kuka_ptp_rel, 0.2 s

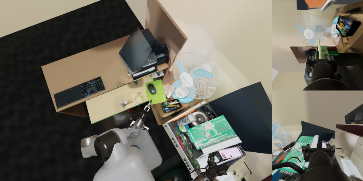R joints -77 80 33 117 7 -24 -6, 538 -220 141, 96 11 -24, 12 -99 2, 88. L joints 94 -85 -20 -90 61 34 -42, 339 344 -25, 84 54 -3, -3 -2 -100, 49. Camera 125 219 1022, 13 25 -96, 89 -46 0

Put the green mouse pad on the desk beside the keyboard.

L: PTP_REL {A1 0.02, A2 0.00, A3 0.01, A4 -0.06, A5 -0.19, A6 -0.11, A7 0.05}
L: GRIP(46.0)
